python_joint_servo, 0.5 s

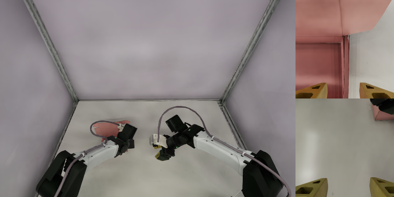R joints 35 94 70 -40 -33 -49, 259 -12 147, -3 66 -75, 100 2 -2, 40. L joints -31 95 54 -19 -20 -31, 360 159 74, 58 5 -81, 9 -100 0, 30. Camera -73 42 861, 70 -2 -71, -1 -100 1
right.servo_j([0.611, 1.647, 1.217, -0.702, -0.578, -0.852])
right.gripper.move(0.040)
left.servo_j([-0.535, 1.650, 0.944, -0.331, -0.353, -0.533])
left.gripper.move(0.030)

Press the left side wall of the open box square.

left.servo_j([-0.531, 1.729, 0.928, -0.218, -0.369, -0.527])
